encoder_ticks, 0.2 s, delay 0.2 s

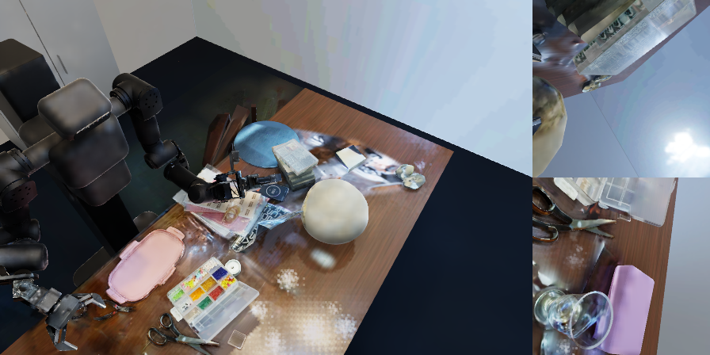R joints 21 -9 -24 -151 14 72 50, 362 -339 179, 79 19 -58, 23 -97 -1, 107. L joints 3 1 -5 -98 42 -40 48, 463 399 163, 59 79 -14, 50 -23 83, 44. Camera 891 -300 1148, -36 53 -77, 82 57 1
2284,1950,1771,329,2205,2870,2617,107,2085,2062,1986,937,2523,1590,2591,44

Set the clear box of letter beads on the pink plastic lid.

2284,1950,1771,329,2205,2870,2617,107,2033,2079,1968,987,2548,1513,2646,44
